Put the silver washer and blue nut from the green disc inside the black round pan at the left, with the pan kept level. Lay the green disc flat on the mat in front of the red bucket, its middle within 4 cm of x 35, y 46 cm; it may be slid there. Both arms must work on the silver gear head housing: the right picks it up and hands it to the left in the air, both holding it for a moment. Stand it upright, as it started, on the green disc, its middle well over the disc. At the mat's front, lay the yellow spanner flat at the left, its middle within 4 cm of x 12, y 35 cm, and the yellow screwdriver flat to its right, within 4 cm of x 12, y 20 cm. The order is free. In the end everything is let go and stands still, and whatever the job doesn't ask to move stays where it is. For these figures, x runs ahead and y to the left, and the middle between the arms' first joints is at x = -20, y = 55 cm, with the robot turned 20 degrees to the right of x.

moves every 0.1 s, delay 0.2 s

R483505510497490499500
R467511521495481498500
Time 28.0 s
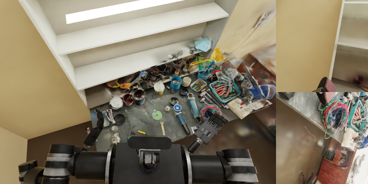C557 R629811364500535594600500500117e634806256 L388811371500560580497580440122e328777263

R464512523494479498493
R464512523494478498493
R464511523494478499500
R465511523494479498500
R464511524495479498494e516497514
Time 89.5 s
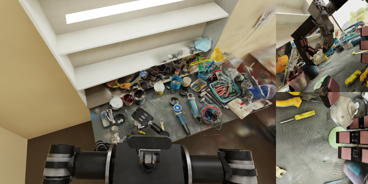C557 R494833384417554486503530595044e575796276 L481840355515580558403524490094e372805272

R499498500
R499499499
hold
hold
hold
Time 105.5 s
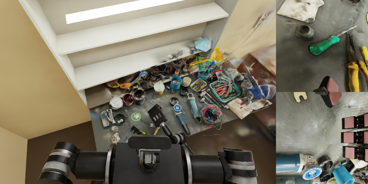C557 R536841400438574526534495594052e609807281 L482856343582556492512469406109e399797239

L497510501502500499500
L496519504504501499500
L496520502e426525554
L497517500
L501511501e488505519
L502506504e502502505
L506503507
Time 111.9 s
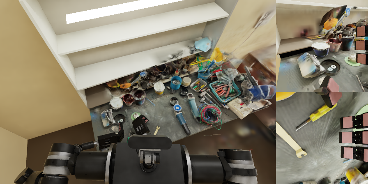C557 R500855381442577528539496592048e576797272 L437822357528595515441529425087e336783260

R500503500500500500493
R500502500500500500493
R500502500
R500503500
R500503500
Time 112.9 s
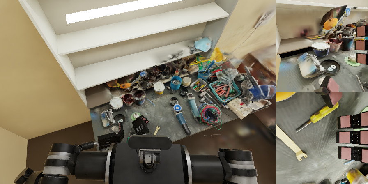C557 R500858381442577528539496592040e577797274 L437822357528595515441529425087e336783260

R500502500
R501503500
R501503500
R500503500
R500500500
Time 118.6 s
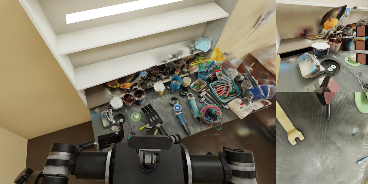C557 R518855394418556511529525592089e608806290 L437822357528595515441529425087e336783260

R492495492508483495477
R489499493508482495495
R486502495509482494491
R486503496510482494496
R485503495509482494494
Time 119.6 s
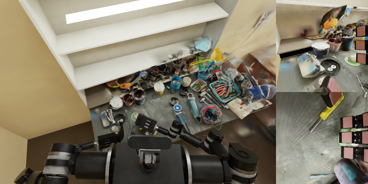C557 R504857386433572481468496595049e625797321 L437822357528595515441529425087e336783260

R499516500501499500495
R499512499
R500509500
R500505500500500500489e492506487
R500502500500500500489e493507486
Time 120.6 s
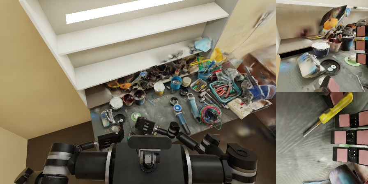C557 R503865386435573479464495593016e616800314 L437822357528595515441529425087e336783260

R500501500500500500493e493505487
R500500500
hold
R500495500
R500492500
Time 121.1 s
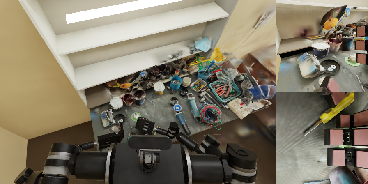C557 R503865386436574479464494593007e617801313 L437822357528595515441529425087e336783260

R500482500e506502496
R500473500e512500500
R500482502
R501495502
R501499502
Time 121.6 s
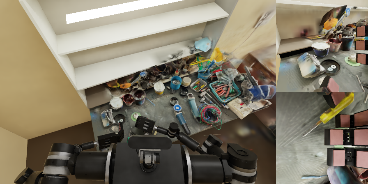C557 R502857386436574479464495593007e619801313 L437822357528595515441529425087e336783260

R501499502
R500499502
hold
hold
hold
hold
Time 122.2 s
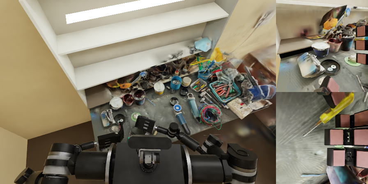C557 R502857386435574479464494593007e620801313 L437822357528595515441529425087e336783260

hold
R523499499500503500500
R546499498500505500500
R554501498500505500500
R556500499500506500500
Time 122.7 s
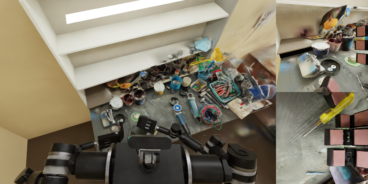C557 R512856385435573482467494594007e628801309 L437822357528595515441529425087e336783260

R555500499500507499500e536503470
R554500499500506499500e532502468
R554500499500506500500
R555500498500507500500
R551504498500506500500
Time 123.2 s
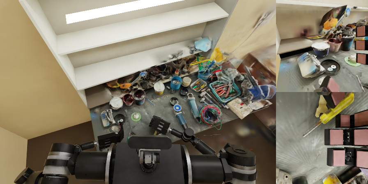C557 R541856384433573489478494597007e646802296 L437822357528595515441529425087e336783260

R547507498499505500500
R527517499499504500500
R510525500
R501519499
R500510499
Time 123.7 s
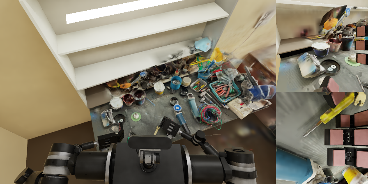C557 R559863383433574494486494599007e653802284 L437822357528595515441529425087e336783260

R500504500500500500519
R500500500500500500519
R500498500500500500519
R500498500500500500513
R500493500500500500510
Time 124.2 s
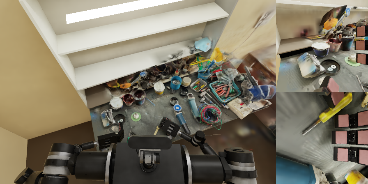C557 R559864383432573494486495599038e651803283 L437822357528595515441529425087e336783260

R500488500500500500506
R501474501
R501462501
R503458501501499499509
R504457502501499499508
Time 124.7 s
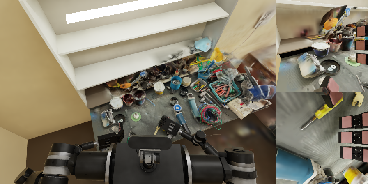C557 R559853383432573494487496599045e659798289 L437822357528595515441529425087e336783260

R506458503502499499513e545451563
R508458505502499499512e532458544
R505477503
R501492501
hold
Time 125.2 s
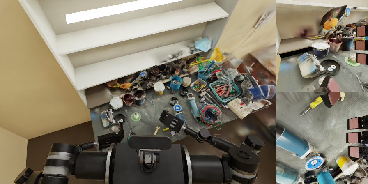C557 R561834384432573494486495599065e677782308 L437822357528595515441529425087e336783260

hold
hold
hold
hold
hold
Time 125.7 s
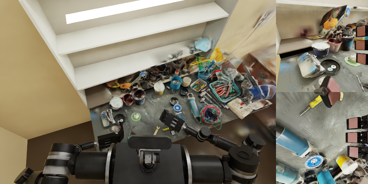C557 R561834384432573494486495599065e678781309 L437822357528595515441529425087e336783260

hold
hold
hold
hold
hold
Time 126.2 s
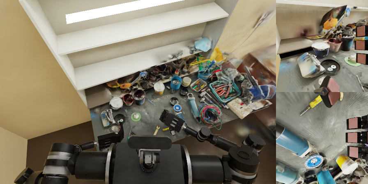C557 R561834384432573494486495599065e678781309 L437822357528595515441529425087e336783260

hold
hold
hold
hold
hold
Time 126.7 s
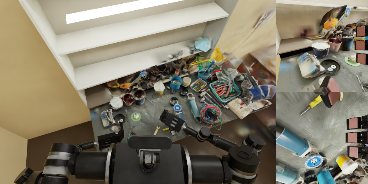C557 R561834384432573494486495599065e678781309 L437822357528595515441529425087e336783260

done
